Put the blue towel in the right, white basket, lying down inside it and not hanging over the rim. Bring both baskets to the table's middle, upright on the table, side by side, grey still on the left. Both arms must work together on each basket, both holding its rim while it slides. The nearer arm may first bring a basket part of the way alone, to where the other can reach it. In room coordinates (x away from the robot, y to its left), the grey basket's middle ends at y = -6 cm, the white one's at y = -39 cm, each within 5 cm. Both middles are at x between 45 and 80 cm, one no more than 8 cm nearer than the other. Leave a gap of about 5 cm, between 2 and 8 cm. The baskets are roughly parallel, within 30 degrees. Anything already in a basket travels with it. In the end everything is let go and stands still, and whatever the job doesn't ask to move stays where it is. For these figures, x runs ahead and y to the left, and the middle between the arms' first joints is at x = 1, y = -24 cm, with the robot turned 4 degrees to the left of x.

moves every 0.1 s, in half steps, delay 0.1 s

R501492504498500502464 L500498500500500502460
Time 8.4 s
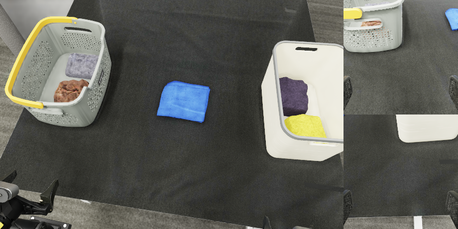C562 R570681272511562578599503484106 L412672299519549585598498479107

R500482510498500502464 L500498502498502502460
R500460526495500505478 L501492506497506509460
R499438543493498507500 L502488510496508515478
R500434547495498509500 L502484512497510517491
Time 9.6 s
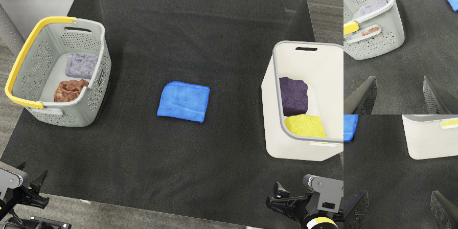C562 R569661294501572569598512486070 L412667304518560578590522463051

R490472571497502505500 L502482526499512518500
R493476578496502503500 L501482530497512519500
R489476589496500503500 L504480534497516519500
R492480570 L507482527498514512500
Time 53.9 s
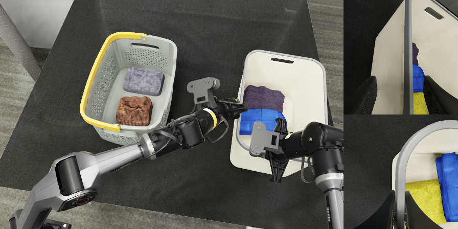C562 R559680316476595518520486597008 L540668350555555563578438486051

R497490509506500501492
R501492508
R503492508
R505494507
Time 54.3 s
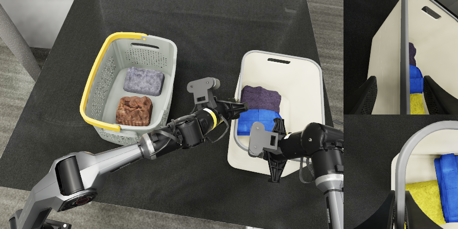C562 R557679315474595519519486597008 L540668350555555563578438486051

R505494507
R505494507
R505496507
R505496505
R505496505
R503496506
R503496506
R503496506
R503498504
R503498504
R502498502
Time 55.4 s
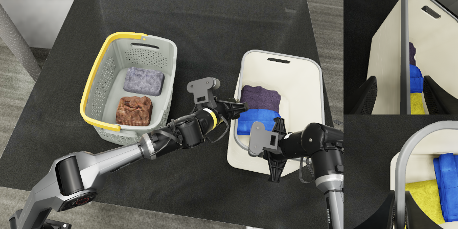C562 R557679316474594520520485597009 L540668350555555563578438486051

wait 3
L506506499
L510510500
L524520500498502502500
L535532500497504507500
L542544499495506509500
L544554495493506509500
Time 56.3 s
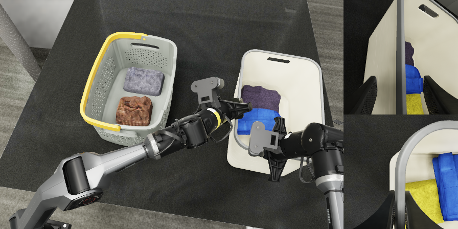C562 R557678316474594520520485597009 L543669350555555563578439485051

L536548494493506507500
L528538495495504505500
L517524495494502503500
L510514496
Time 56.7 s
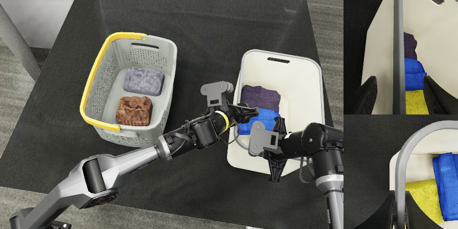C562 R557678316474594520520484597009 L548675350554559560580442484051

L506512497496502501460
L506510497498502500460
L506510497498502500465
L506510497498500498484
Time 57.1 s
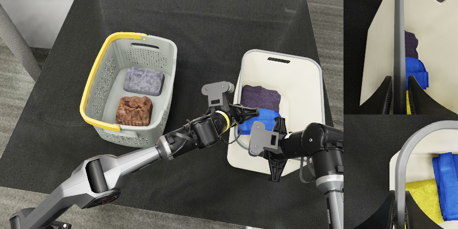C562 R558678316474594521520484597009 L548675350553560560581443485016

L508508497498502498488
L508508497498502498488
L506506497500502498488
R490500502500498502492 L496504501501500504490
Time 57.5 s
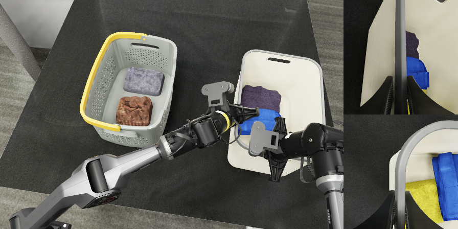C562 R558678316475595521520484597009 L548676350554560560581443485014

R482500503501498506492 L488504502502500510490
R461500509502496510492 L467504508506500523490
R443498514503496516492 L447506511508500535490
R428498518505494517492 L430508516510498545490
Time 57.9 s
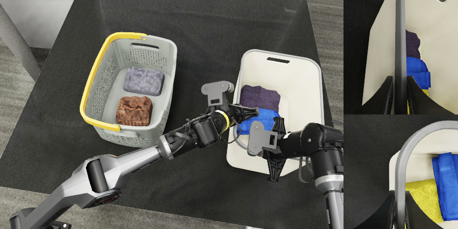C562 R556678316474594521520484597009 L546675350551561560583446484014

R417498522506494521492 L418508520511498551490
R411500523503494520492 L410512521510498549490
R409500523501494520492 L406516522510498545490
R409502523501496518492 L406518522508500537490
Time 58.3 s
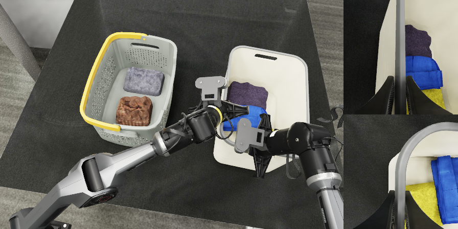C562 R546678319467592523518482597009 L536674353538567563592463483012

R409502523499498516492 L409516523507500531490
R411498525500500514492 L409514523504498524491
R413498527500500512492 L409512525503498518491
R417498526500502510492 L411514523502498512492
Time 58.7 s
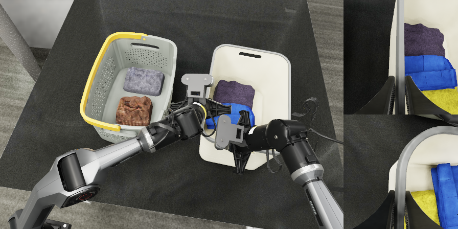C562 R532678322461590522516483597009 L522675356530570565595475482010

R421500527499502508492 L415514522501498508492
R439500522501502506492 L432514519501498506492
R457498519501502506492 L448512515501498506492
R474498515 L467508510501498506492
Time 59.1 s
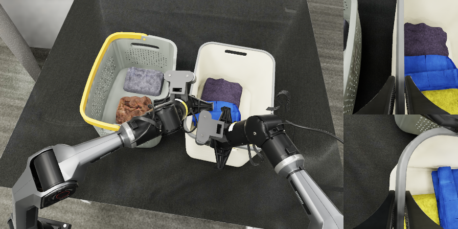C562 R521679325459589521515484598009 L511676358529570565596477482010

R486496511 L477508506501498506492
R491496510501504504540 L483508505501498506540
R493498509501504504540 L485508505501498506540
R496504501496504503531 L485504505501498504531
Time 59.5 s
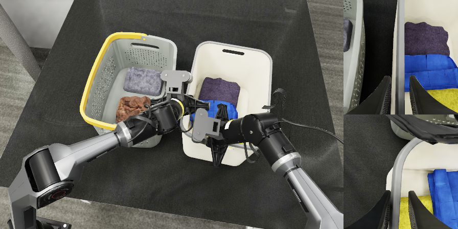C562 R518675329456586528515477596039 L509677359528571565596478482040

R502526486486504498511 L487500506503498504511
R503536479483502497500 L489498506
R503534479483502497500 L491492506
R503532481485500496500 L493492505
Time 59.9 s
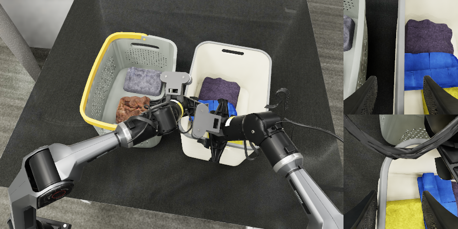C562 R518674329456585529517476596049 L508678359527571565596480482050

R502524486487500496500 L494494503
R502500486495500497500 L492478499501498496500
R501478484504500497500 L489464498501498494500
R509440466516500497500 L474432488500498486500
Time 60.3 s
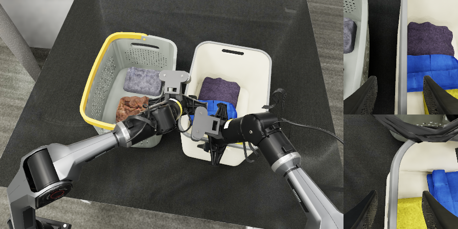C562 R518677327457587524517482597049 L507676359527570566596479482050

R516404451526500496500 L460406478501498480500
R523400441528502495500 L449402464498498478500
R525410441526502496500 L446410456498500478500
R520440462520502499500 L461446464498500486500
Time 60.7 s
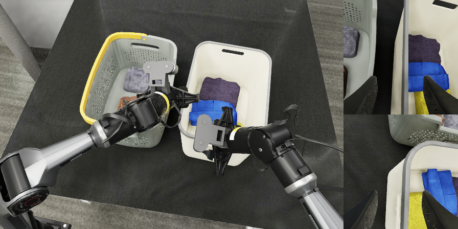C562 R519665318458585533516472594049 L501660356533566568594469483050

R515464481514502498500 L480474475497500492500
R511480492508502499500 L493492483497502494500
R508490497 L500502486
R508490497 L502502489
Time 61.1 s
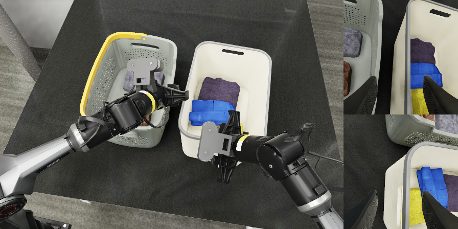C562 R521659315459583538517466593049 L496654353536564568592466484050

R506490499 L507500493
R506490499 L509500492
R506492499 L509500494
R506492499 L509502494
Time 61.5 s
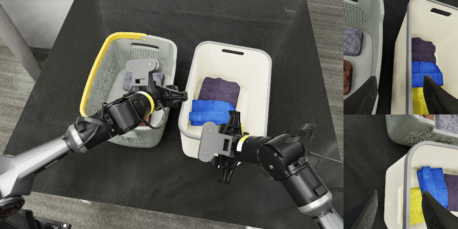C562 R521659314459583538517466593049 L495654353536564568592465484050

R504492501 L507500495
R502494502 L506500497
L504500497
hold
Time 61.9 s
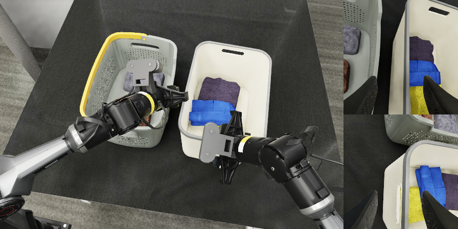C562 R522658314460583539517465592049 L496654352537564567592464484050

hold
hold
hold
hold
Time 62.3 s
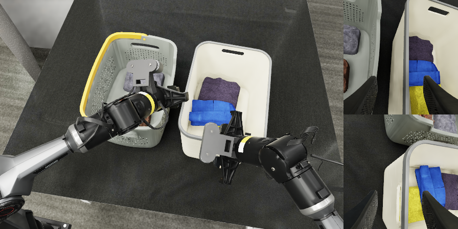C562 R522658314460583539517465592049 L496654352537564567592464484050

hold
hold
hold
hold
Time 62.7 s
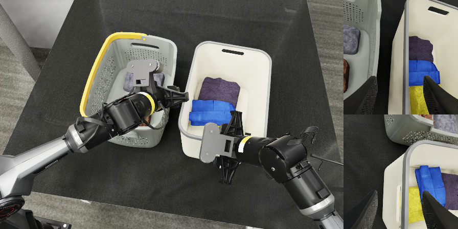C562 R522658314460583539517465592049 L496654352537564567592464484050

hold
hold
hold
hold
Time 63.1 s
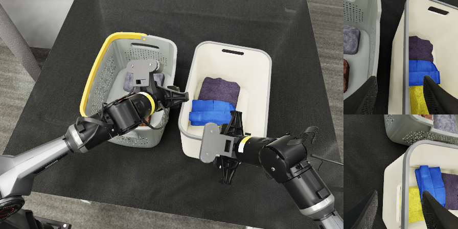C562 R522658314460583539517465592049 L496654352537564567592464484050

done
